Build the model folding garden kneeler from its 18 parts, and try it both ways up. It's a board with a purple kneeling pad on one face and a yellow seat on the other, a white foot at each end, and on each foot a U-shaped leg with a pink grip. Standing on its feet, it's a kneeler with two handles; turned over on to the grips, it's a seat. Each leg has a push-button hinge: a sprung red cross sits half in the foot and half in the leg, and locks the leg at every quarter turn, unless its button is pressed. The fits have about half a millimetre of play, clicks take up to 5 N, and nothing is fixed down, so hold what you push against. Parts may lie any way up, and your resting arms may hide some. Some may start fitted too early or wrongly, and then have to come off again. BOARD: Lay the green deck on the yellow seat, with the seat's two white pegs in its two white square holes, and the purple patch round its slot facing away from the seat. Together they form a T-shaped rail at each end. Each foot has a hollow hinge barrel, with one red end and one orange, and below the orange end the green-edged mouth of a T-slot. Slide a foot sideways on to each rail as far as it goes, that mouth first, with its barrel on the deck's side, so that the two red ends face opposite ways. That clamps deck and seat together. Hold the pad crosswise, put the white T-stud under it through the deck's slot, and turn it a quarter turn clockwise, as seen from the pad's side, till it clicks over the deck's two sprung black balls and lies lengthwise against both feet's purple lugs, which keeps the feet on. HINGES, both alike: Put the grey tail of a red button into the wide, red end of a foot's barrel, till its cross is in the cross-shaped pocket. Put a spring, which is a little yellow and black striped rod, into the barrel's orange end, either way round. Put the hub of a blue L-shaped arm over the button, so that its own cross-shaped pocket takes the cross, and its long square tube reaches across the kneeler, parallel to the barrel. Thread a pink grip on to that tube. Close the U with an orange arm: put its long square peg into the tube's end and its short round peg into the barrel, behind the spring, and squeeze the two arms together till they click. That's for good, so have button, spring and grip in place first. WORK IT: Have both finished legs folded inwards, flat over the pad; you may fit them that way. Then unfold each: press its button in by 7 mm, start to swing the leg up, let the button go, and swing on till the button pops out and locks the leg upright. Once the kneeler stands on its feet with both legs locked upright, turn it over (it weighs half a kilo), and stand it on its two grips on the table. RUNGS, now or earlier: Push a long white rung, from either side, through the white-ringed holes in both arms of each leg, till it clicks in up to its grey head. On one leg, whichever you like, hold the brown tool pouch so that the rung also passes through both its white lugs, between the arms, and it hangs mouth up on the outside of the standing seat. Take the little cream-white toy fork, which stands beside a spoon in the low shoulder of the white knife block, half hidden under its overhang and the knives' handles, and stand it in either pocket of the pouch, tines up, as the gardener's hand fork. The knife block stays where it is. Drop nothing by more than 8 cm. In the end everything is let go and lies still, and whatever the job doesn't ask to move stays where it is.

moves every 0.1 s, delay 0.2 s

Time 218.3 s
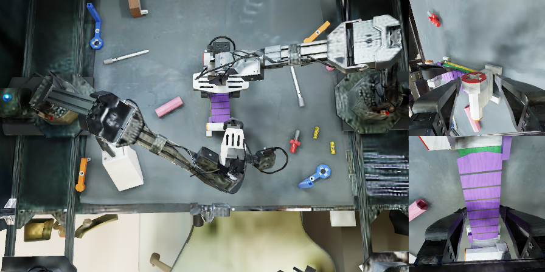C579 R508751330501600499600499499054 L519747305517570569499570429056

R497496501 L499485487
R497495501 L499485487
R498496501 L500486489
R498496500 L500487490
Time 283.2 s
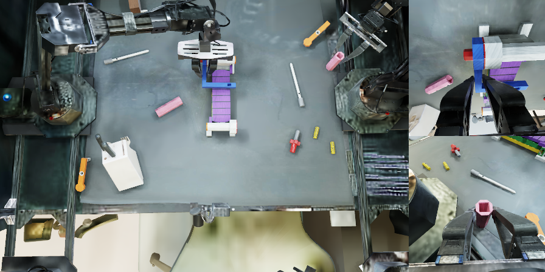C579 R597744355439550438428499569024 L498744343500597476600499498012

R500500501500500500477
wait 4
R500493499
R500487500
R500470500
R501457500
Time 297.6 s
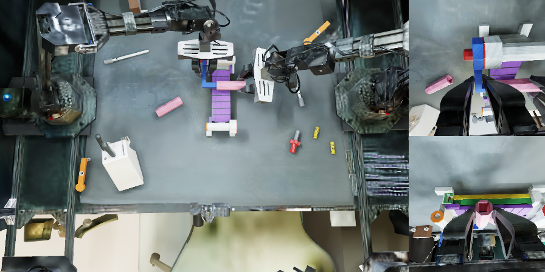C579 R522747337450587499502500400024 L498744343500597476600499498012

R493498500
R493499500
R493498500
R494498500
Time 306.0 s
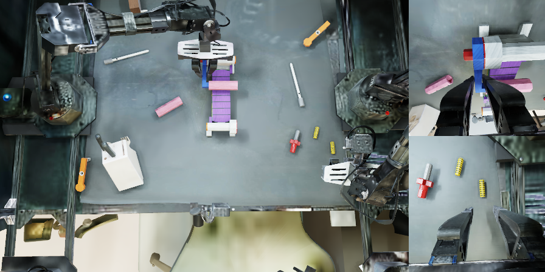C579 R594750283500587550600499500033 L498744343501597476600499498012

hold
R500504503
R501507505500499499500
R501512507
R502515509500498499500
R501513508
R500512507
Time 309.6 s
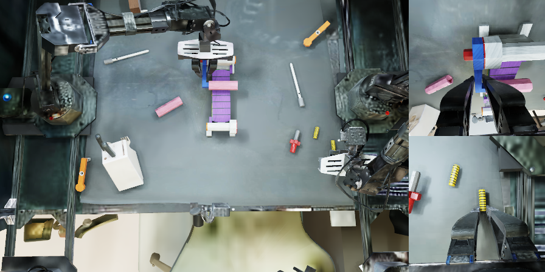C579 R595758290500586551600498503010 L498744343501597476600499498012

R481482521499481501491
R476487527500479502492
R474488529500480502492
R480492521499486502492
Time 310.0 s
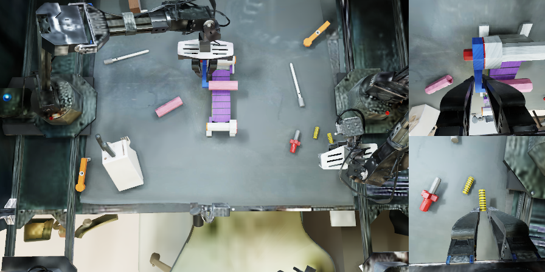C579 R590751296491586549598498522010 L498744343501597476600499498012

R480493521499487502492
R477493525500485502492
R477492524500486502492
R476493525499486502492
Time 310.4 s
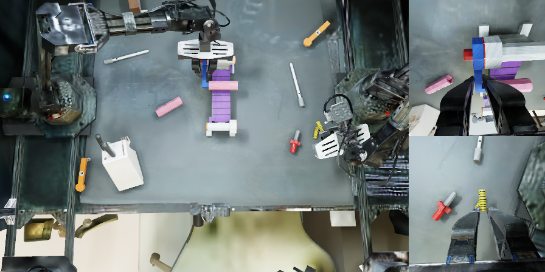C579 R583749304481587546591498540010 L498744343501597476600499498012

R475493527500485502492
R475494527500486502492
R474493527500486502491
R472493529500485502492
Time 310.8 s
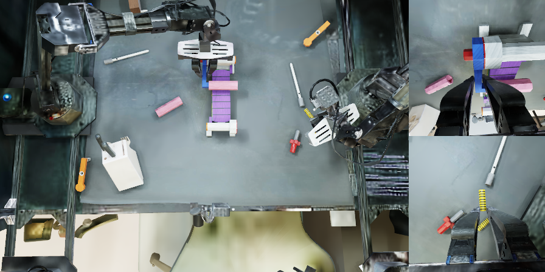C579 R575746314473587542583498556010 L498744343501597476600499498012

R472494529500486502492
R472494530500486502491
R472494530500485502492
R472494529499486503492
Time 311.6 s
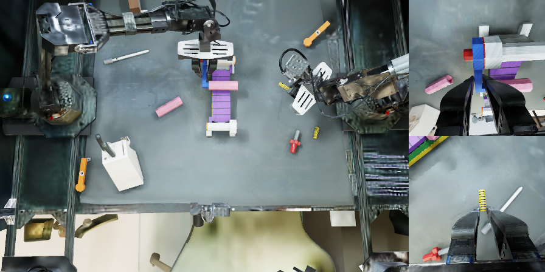C579 R558745335461587530556497583010 L498744343501597476600499498012

R466493528499485504492
R468492525499489505492
R468492527499488505492
R466493526499484504492
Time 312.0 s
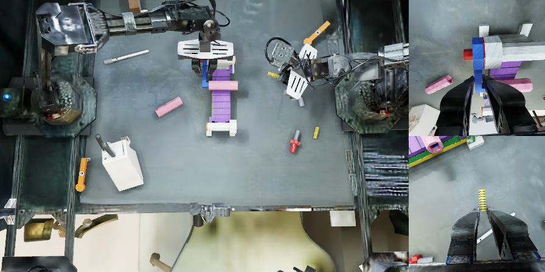C579 R551745344457588522538496592010 L498744343501597476600499498012

R471493524498490505492
R473493522498492505492
R474494519499490504492
R476494520499490504492
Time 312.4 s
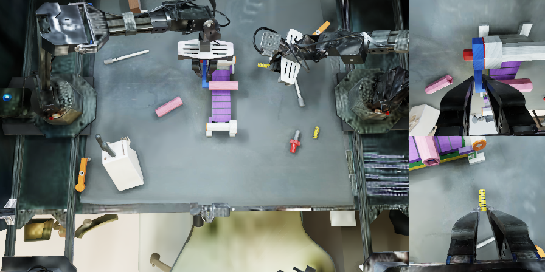C579 R544746352454588512520497598010 L498744343501597476600499498012

R481493514499495504492
R481494509499497504492
R480494506500495503492
R480494506500495503492
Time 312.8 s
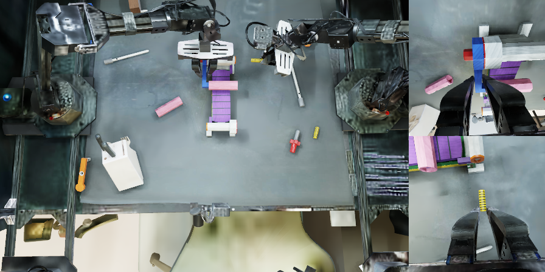C579 R540746356452587504508499600010 L498744343501597476600499498012

R482493507500496503492
R484493506501498503492
R485493505501499503492
R485492503501500504492
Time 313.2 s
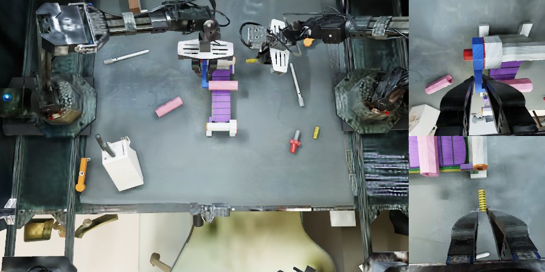C579 R536747357452588500501500600010 L498744343501597476600499498012

R485492501501500503492
R484492500501500503492
R485491500501500503492
R488491500501500503492
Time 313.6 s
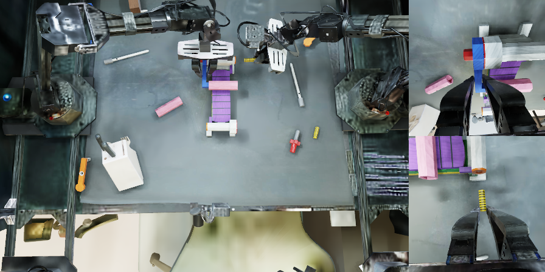C579 R535747357452588500501501600010 L498744343501597476600499498012

R489492500501500503492
R489492500501500504492
R489492500501499504492
R490492500501500503492
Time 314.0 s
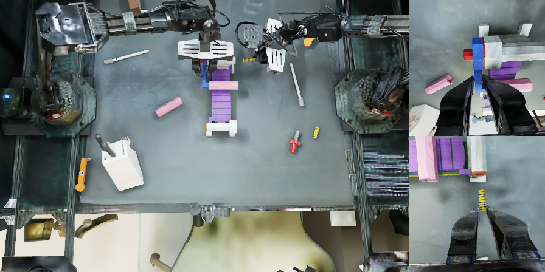C579 R534747357452588500501501600010 L498744343501597476600499498012

R492493500
R495496500
R497497501
R499499501
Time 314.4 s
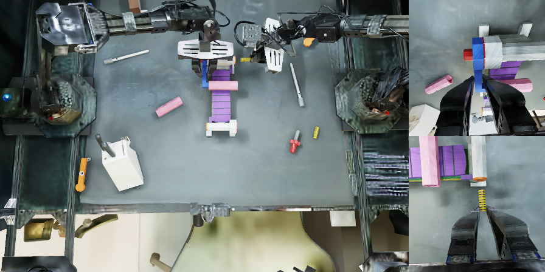C579 R532746357450587500501500600010 L498744343501597476600499498012

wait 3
R499499500
hold
R498499499
R497499497
R496499497
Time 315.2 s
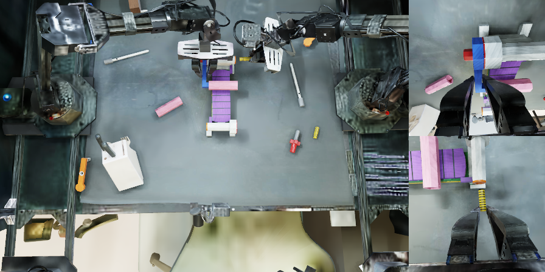C579 R531745357449586501501500600010 L498744343501597476600499498012

R496499497
R496500499
R497501499
R497501499
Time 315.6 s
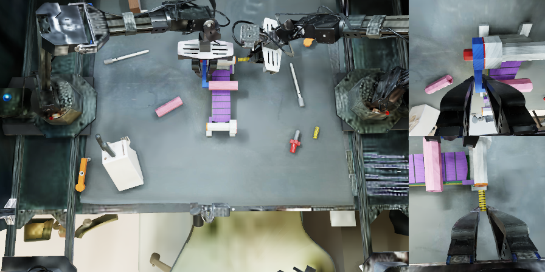C579 R530745356449586501501500600010 L498744343501597476600499498012

R498501499
hold
hold
hold
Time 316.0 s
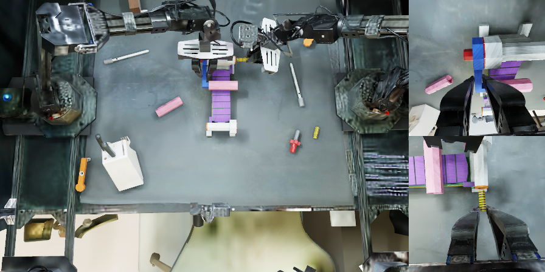C579 R529744356449586501501500600010 L498744343501597476600499498012

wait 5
R499500500
hold
R498500500
R497500501
R496500500
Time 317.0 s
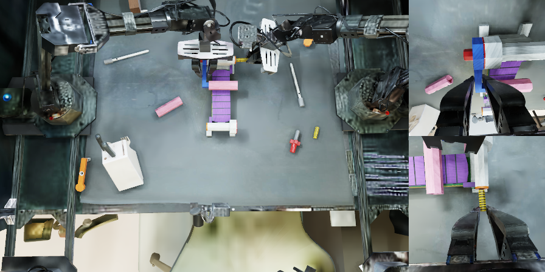C579 R529745356449586501501500600010 L498744343501597476600499498012

R496501500
R496500500
R494500500
R494500500
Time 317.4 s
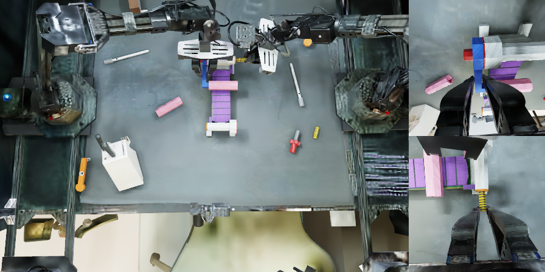C579 R528745356449586501501500600010 L498744343501597476600499498012

R494500500
R493499501
R493499500
R493499500
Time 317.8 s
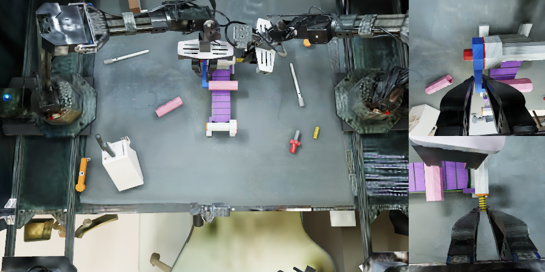C579 R526745356449586501501500600010 L498744343501597476600499498012

R493500500
R495500501
R495499501
R497499500
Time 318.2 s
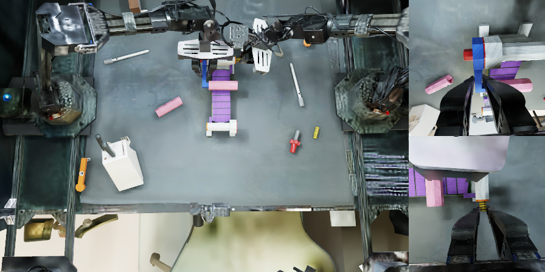C579 R523745356449586501501500600010 L498744343500597476600499498012

hold
hold
hold
hold
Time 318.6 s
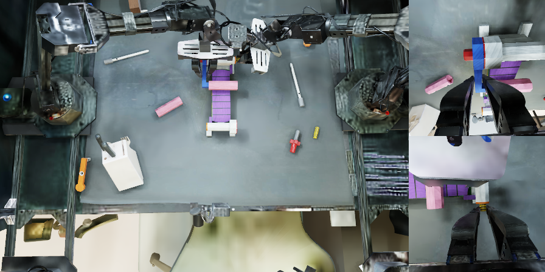C579 R523745356450586501501500600010 L498744343500597476600499498012

R500500501500501500514
R500500501500501500511
R500500501500500500508
hold
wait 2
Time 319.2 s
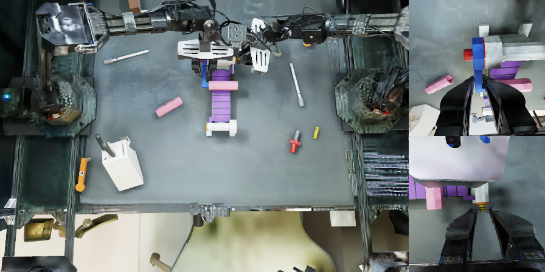C579 R522745356450586501502500600019 L498744343500597476600499498012

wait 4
R503495500
R506490500
R513481498
R519472497
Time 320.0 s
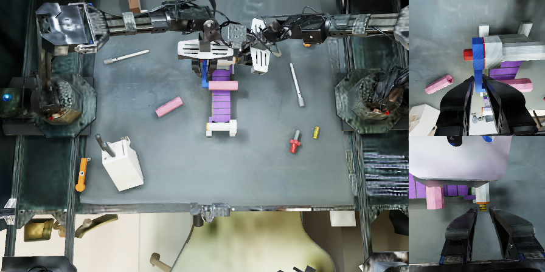C579 R523745356450587500501500600019 L498744343500597476600499498012

R529475491 L501499500500500500514
R536481485501500499500 L500500500499500500510
R534487484 L500500501500500500508
R533494477503495495514
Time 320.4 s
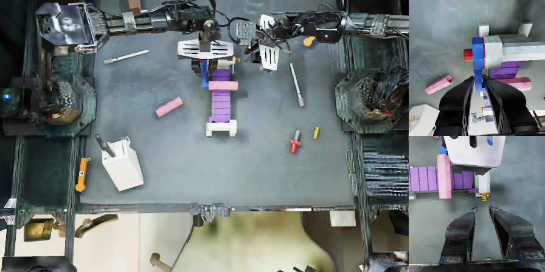C579 R528736354449586501501500600019 L498744343500597476600499498017

R532501469504489492514
R523504476503491493508
R522507476505489491500
R524510474506487489500
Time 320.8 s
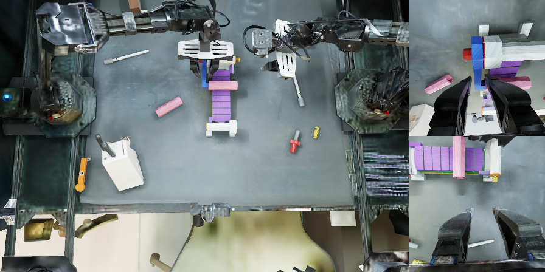C579 R538733347453588501494496600032 L498744343500597476600499498021

R526511467508482487500 L501495501
R527511466508481487500 L501490503
R528511467508481487500 L500479504
R528511468508482486500 L500470506
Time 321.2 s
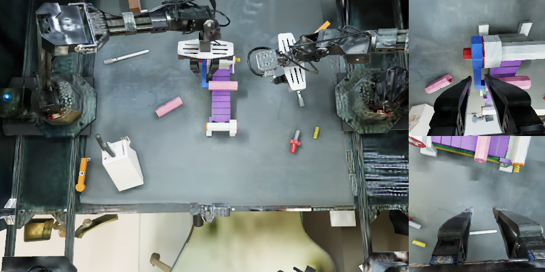C579 R545735338463593501476490597032 L498744343500597476600499498021

R526510471508484487500 L495462502501500499518
R524510474508485489500 L490458497502500499518
R521509479506488490500 L489461494503500498510
R520509481506489491500 L486464488503500498500
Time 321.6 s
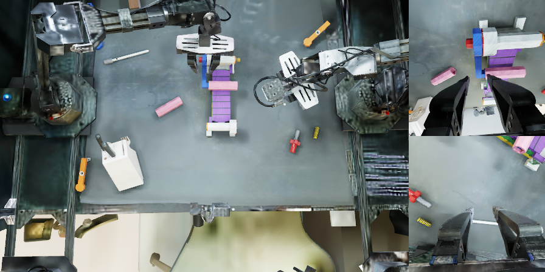C579 R553737328476597503454485588032 L497735344499597476600500497034

R520508482506489491500 L482466482503501499500
R520509481506488490500 L477468479503501500500
R516509488505492492500 L483480484
R515508488505492493500 L481483483503501500500
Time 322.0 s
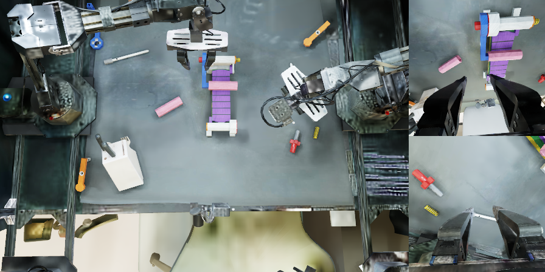C579 R559738321483598507441484579032 L492722340502598480600498497039

R516508486505491492500 L476484481503501501500
R518509482506489491500 L472479477503502500500
R513507488505492493500 L479486482
R512505487505492494500 L478490482502501501500
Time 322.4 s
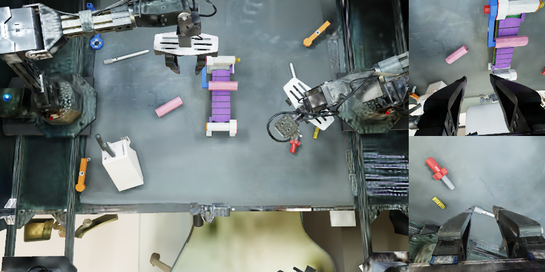C579 R564740316490599511431485571032 L486714334502599483600497495039

R514505486505491493500 L474491479503500502500
R515505481506488492500 L470488475503501501500
R511504487505492494500 L477492481
R511504487505492494500 L477495482503501501500
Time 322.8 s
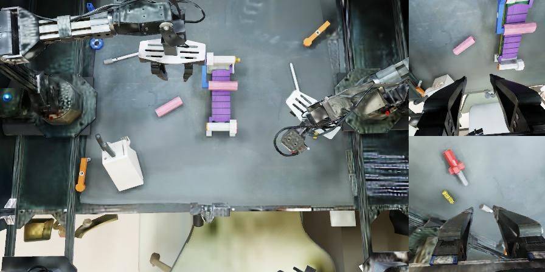C579 R569741311496599515422488562032 L478708327503599486600497494039

R513504486505491493500 L473497479503500502500
R515506482506489492500 L468495474503501502500
R511504487505492494500 L477498480502502502500
R511504487505492494500 L477501481503501502500
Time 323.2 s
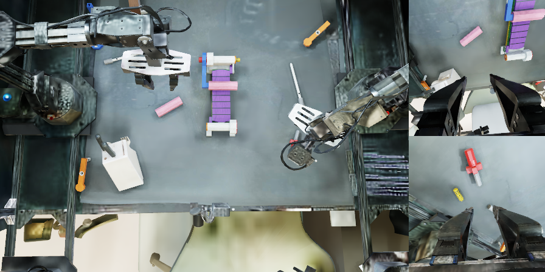C579 R573742305502598520415491552032 L470704319504599489600496493039

R513504485505491493500 L473503479503500502500
R516505482506488492500 L468501474503501502500
R512503487505491494500 L477503481503502502500
R510506492504493496500 L477506482503501503500
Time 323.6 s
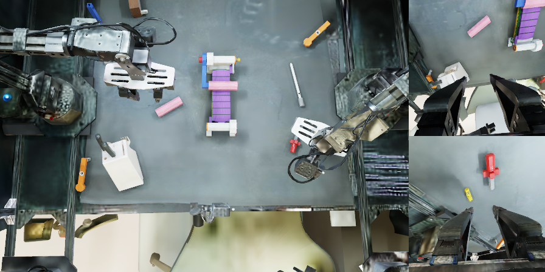C579 R577743300506596526410495542032 L462702311504600491600495492039

R509509494504494496500 L473508480504500503500
R510512494504493495500 L468507474504502502500
R507509496503495496500 L476507481503502502500
R504507499502497498500 L477509482503502503500
